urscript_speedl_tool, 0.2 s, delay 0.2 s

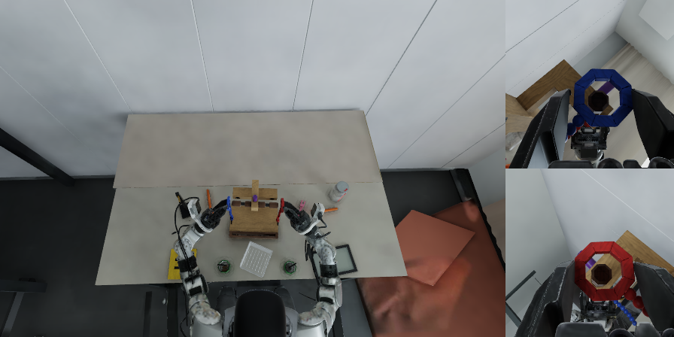R 110 847 275, -70 -48 53, 2 72 69, 43. L -83 844 282, 72 -50 48, -4 -72 -69, 43. Camera 1104, 1 90 44, 100 -1 0

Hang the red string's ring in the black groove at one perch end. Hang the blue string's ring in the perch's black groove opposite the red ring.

speedl(in_tool([-0.042, 0.003, 0.043, -0.01, 0.00, -0.01]), a=5) # right
rq_move(161) # right
speedl(in_tool([-0.040, 0.002, 0.041, 0.00, 0.00, 0.00]), a=5) # left
rq_move(159) # left
